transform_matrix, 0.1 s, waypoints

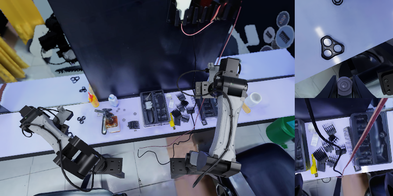R 277 -273 298, 45 1 -89, 2 -100 0, 93. L 138 396 138, 11 -3 -99, -32 -95 -1, 19. Camera -110 -19 984, 46 1 -89, 0 -100 -1
right matrix: 0.893 0.018 0.450 0.277 0.015 -1.000 0.011 -0.273 0.450 -0.003 -0.893 0.298; gripper: 0.093
left matrix: 0.939 -0.324 0.115 0.138 -0.323 -0.946 -0.028 0.396 0.118 -0.011 -0.993 0.138; gripper: 0.019

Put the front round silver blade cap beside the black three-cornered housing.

right matrix: 0.893 0.018 0.451 0.277 0.015 -1.000 0.011 -0.273 0.451 -0.003 -0.893 0.298; gripper: 0.079
left matrix: 0.844 -0.515 0.151 0.131 -0.504 -0.857 -0.103 0.433 0.183 0.011 -0.983 0.091; gripper: 0.015
